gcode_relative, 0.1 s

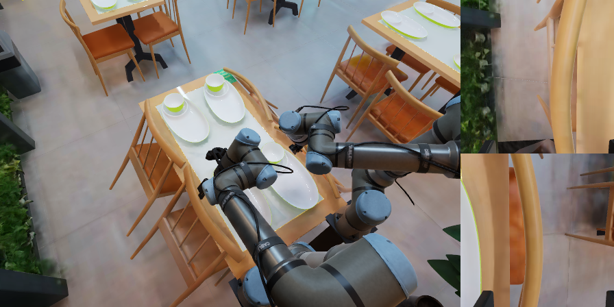R 352 -247 186, 1 -56 -83, 2 -83 56, 88. L 360 246 190, 0 54 -84, -1 -84 -54, 88. Camera -6 367 1104, 45 -27 -85, -52 -86 0

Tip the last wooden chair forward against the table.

T1 G91 G1 X-0.1 Y-0.3 Z-1.0
T2 G91 G1 X0.1 Y-0.2 Z-1.0
